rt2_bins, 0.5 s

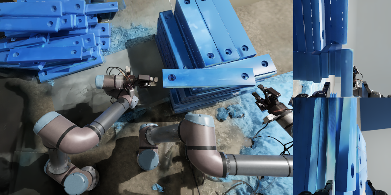R 170 -851 406, 95 10 -31, 31 -4 95, 59. L 377 -370 378, -30 -95 0, 0 0 100, 57. Camera 58 -217 1265, 27 -8 -96, -30 -95 0

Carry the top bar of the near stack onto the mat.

0 129 127 122 127 108 133 85 128 128 128 128 128 128 92
